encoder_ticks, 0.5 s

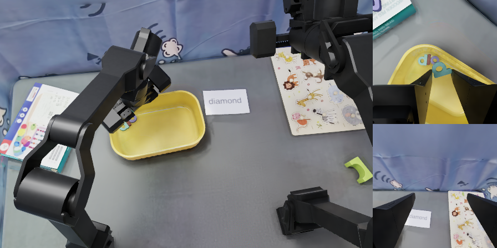R joints 1 71 73 -44 1 0, 354 -232 283, 75 -2 -66, -1 -100 2, 85. L joints -25 102 75 -57 -10 -60, 325 108 86, 17 12 -98, 57 -82 0, 28. Camera -22 42 784, 37 -7 -93, -16 -99 1
2055,2853,2878,1549,2064,2045,85,1761,3212,2903,1401,1931,1365,28

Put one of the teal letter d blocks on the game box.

2055,2853,2878,1549,2064,2045,85,2055,3270,2951,1437,1978,1655,23
